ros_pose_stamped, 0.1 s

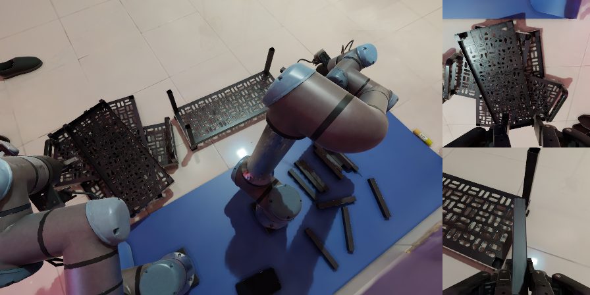R 398 -654 165, 48 14 -86, 29 -96 1, 21. L 377 290 421, 45 2 -89, 1 100 3, 36. Camera -2 24 1003, 34 -20 -92, -51 -86 0
right_pose: {position: {x: 0.3982, y: -0.6541, z: 0.1651}, orientation: {x: -0.954, y: -0.145, z: -0.258, w: 0.035}}
right_gripper: {position: 0.0214}
left_pose: {position: {x: 0.3774, y: 0.2901, z: 0.4214}, orientation: {x: 0.009, y: 0.972, z: 0.012, w: 0.233}}
left_gripper: {position: 0.0362}

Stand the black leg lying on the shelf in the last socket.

right_pose: {position: {x: 0.4000, y: -0.6551, z: 0.1652}, orientation: {x: -0.936, y: -0.222, z: -0.275, w: 0.007}}
right_gripper: {position: 0.0004}
left_gripper: {position: 0.0364}
